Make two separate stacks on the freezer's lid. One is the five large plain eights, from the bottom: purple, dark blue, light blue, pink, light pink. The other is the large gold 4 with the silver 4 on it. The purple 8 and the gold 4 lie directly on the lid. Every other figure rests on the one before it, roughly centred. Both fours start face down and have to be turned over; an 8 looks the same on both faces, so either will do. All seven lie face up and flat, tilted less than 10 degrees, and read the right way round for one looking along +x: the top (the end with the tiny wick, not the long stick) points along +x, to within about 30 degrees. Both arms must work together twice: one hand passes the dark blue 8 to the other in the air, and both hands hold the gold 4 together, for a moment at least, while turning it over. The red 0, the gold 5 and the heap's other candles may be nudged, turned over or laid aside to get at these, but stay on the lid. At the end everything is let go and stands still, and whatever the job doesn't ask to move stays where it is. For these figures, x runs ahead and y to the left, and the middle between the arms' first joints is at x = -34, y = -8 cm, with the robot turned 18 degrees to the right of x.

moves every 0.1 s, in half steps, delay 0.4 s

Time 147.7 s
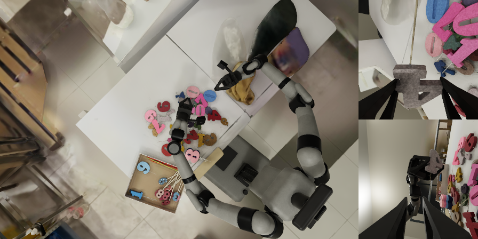C587 R546799303417481448482598494024e639772281 L511811287522565573486576436061e530781170

L482522452463494508490
L482520452465496510490e496486499
L480522451465496510490e498488500
L480524453465494508490
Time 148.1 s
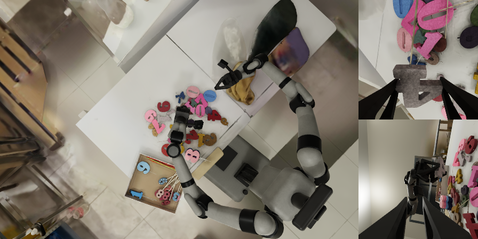C587 R546798304417481448481598495024e639771281 L507817277515583554485555418061e528776167

Re494490501 L485512472479496506490
Re494488501 L488512476483496505490
L489516471479496506490
R501496504 L489516469478496504490
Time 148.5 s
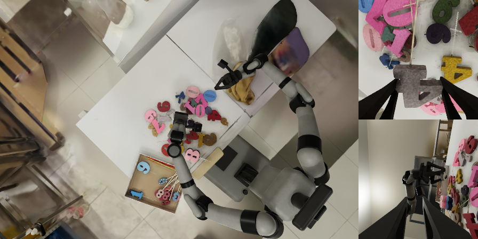C587 R546798304417481448481598495024e639771281 L504822267508595531484532406061e527773166

L493506483486498502490e497470509
L496504490490498502490e500466510
R500504498 L495498493492498503490
L490500491492496503490
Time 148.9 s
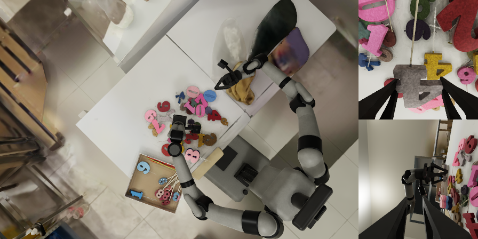C587 R546798304417481448481598495024e639770281 L501826260504599516486517402061e527770167

L494502489490498502490
L496508488490498502490e502476512
L498506490492500501490e502470512
L497498496494498501490
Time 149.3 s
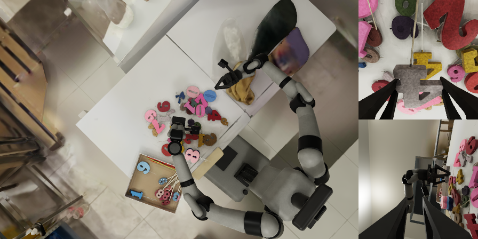C587 R546797304417481448480598495024e639769281 L500827257502600508487509401061e527766168

L496494503
L503496504
hold
hold
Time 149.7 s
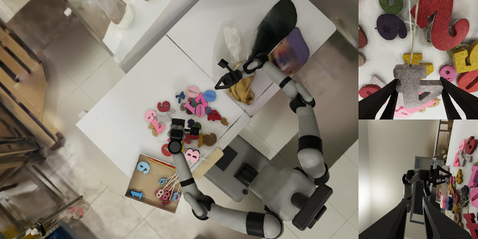C587 R547798304417481448481598495024e639769281 L499830254500600501487501401061e527763170

hold
L502508502498498500490
L502516502498496502490
L504536501496496503490
L502552500497496505490
L507552503e506510513
